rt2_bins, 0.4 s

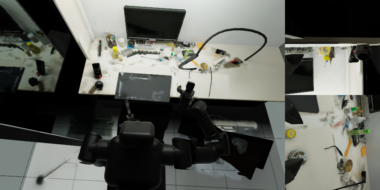R 498 -362 118, 72 -20 -67, -26 -96 0, 77. L 392 112 8, 95 30 0, 1 -1 100, 35. Camera -2 -25 1170, 37 1 -93, 5 -100 2

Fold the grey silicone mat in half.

0 128 128 128 128 128 128 71 128 128 125 124 127 131 170
